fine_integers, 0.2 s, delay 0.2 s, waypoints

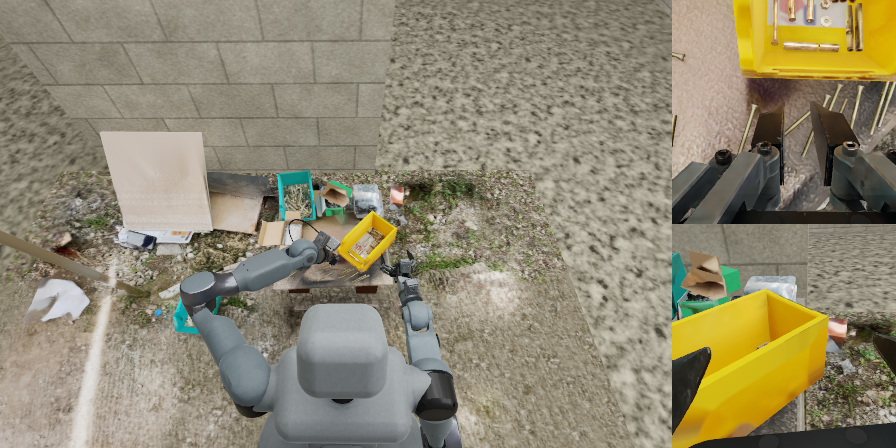R 543 -209 179, 96 15 -25, 16 -99 1, 101. L 553 16 102, 36 -40 -84, -66 -75 7, 16. Camera -112 3 1416, 54 1 -84, 1 -100 -1
54274,-20897,17867,-24111,-2036,-18683,10140,55304,1599,10226,26215,-9532,7204,1632

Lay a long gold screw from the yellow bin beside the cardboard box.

54274,-20897,17867,-24111,-2036,-18683,10140,58857,-2019,8741,27024,-10598,7518,1633
